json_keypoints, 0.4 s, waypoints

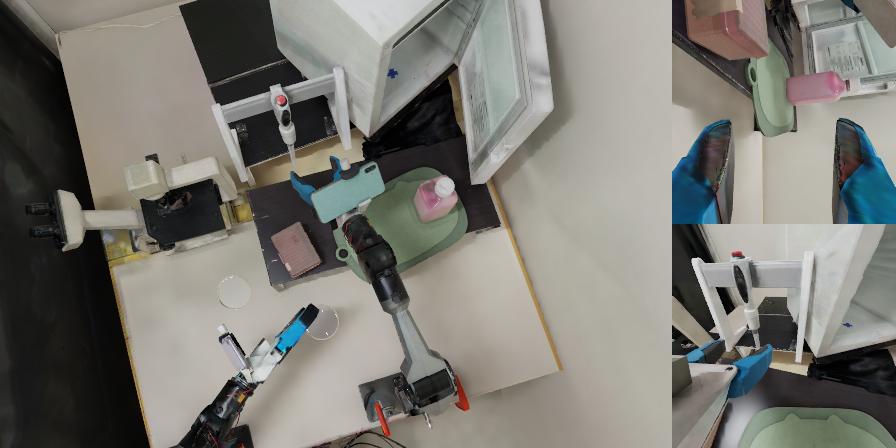R 555 -198 311, 89 15 -44, 15 -99 -2, 83. L 253 -93 246, 59 -79 -18, -4 -25 97, 76. Camera 172 -140 1534, 20 -6 -98, -30 -96 0
{"right": {"points": [448.5, -216.0, 363.9, 547.1, -147.4, 312.4, 562.9, -249.6, 310.3]}, "left": {"points": [182.5, 1.8, 267.7, 251.3, -104.8, 292.2, 255.3, -80.5, 199.7]}}

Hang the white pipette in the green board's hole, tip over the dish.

{"right": {"points": [450.0, -207.0, 369.9, 549.7, -138.0, 324.1, 568.0, -234.3, 323.7]}, "left": {"points": [174.8, -31.8, 266.5, 242.7, -139.7, 283.2, 231.3, -121.2, 193.2]}}
